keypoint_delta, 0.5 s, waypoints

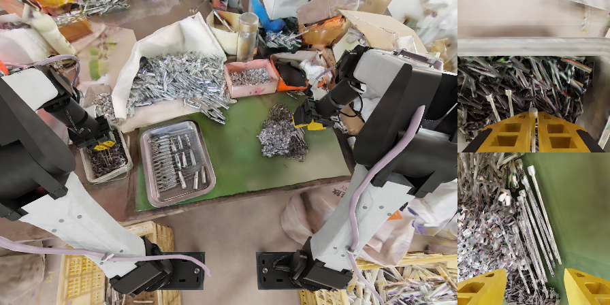R 243 509 344, -30 95 3, 95 30 3, 45. L -376 523 282, 2 100 -1, 87 -2 50, 4. Camera 550, 0 90 44, 100 0 0

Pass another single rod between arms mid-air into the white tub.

R500500500496499500504501500 L497500499491501496498500500
